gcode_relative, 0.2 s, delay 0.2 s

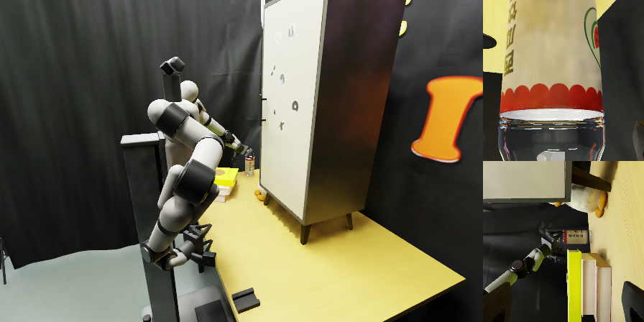R 46 -191 130, 85 53 0, 0 0 -100, 66. L 502 512 152, 67 25 -70, -34 94 1, 89. Camera -110 -893 672, 35 87 -34, 93 -37 0

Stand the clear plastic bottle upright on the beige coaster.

T1 G91 G1 X0.0 Y0.0 Z0.0 A0.0 B0.0 C0.0 S66.1
T2 G91 G1 X2.6 Y-1.4 Z-0.8 A0.0 B-0.5 C-0.3 S83.1
